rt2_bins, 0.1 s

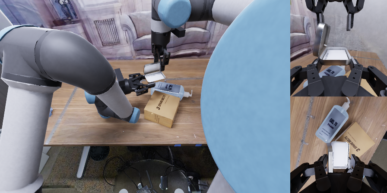R 552 -47 276, -1 0 -100, -94 -34 1, 56. L 535 -5 195, 33 -94 -1, -94 -33 0, 60. Camera 23 14 633, 68 1 -73, -1 -100 -2

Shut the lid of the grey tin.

0 121 125 124 128 128 128 88 128 128 128 128 128 128 196
